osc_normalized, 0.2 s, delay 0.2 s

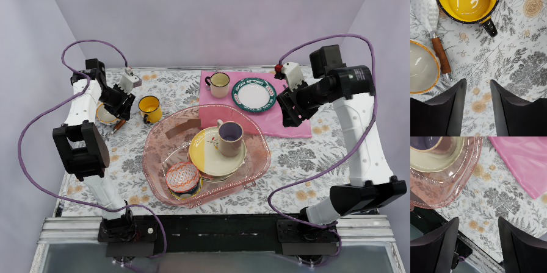R 271 -218 302, 36 38 -85, 70 -71 -3, 50. L 400 340 141, 31 -34 -89, -67 -74 4, 32. Camera -186 20 958, 51 2 -86, 0 -100 -2

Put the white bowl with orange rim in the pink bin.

[0.000, 0.000, 0.000, 0.000, 0.000, 0.000, -0.10, 0.041, 0.044, -0.031, 0.013, -0.026, 0.035, 0.31]
